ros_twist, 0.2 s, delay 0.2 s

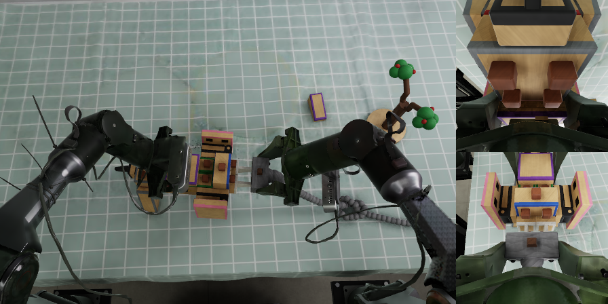R 240 -90 158, 5 63 -77, 99 -11 -2, 63. L 264 73 108, -5 -51 -86, 99 -11 0, 63. Camera 3 -12 856, 38 -1 -93, -3 -100 0

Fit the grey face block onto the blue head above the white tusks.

right_twist: {linear: {x: 0.005, y: 0.028, z: -0.001}, angular: {x: 0.00, y: 0.00, z: 0.00}}
right_gripper: {position: 0.022}
left_twist: {linear: {x: 0.000, y: 0.000, z: -0.002}, angular: {x: 0.00, y: 0.00, z: 0.00}}
left_gripper: {position: 0.022}
